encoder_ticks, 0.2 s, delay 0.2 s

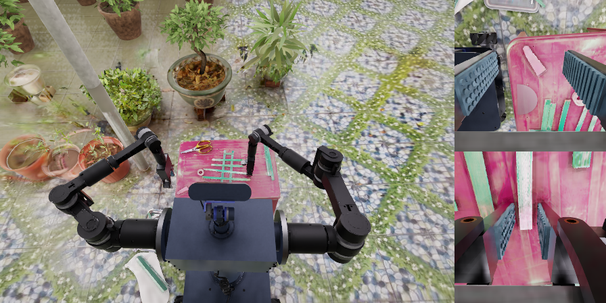R joints -17 92 -36 79 77 -45, 497 -122 18, 0 0 -100, 100 -9 0, 23. L joints 2 33 -102 92 -89 44, 370 307 144, 0 1 -100, 100 1 0, 64. Camera -198 -40 1317, 54 4 -84, 3 -100 -2
1855,3092,1634,2950,2922,1536,23,2071,2429,883,3091,1038,2548,64

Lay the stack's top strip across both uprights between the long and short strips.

1905,2958,1426,2970,2971,1604,25,2071,2429,883,3091,1038,2548,66
